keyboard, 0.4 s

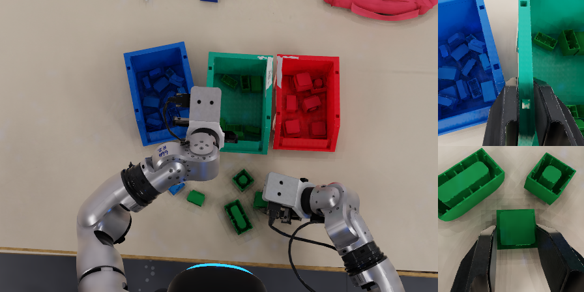R 87 1051 203, -69 71 14, 20 1 98, 31. L -20 958 353, 4 64 77, 100 1 -6, 11. Camera 1067, 0 96 28, 100 0 0

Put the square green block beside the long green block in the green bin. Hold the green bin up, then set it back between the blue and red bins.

R> d3 r42 w1 e1 x31 L> a17 r48 w15 e3 j3 x11
